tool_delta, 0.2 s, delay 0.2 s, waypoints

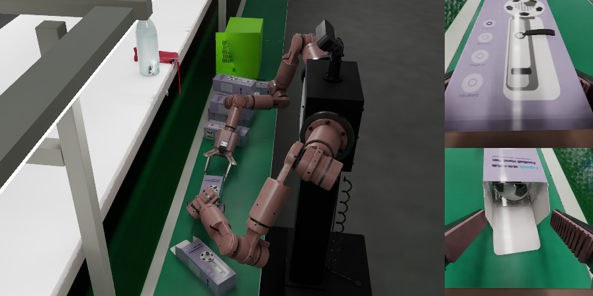R -29 1249 1629, -30 69 -66, -95 -15 27, 80. L -54 1268 1458, 11 61 79, 99 0 -14, 78. Camera 1291, 0 56 83, 100 0 0

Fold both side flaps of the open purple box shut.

R499506509511500500501 L500500500500500500496
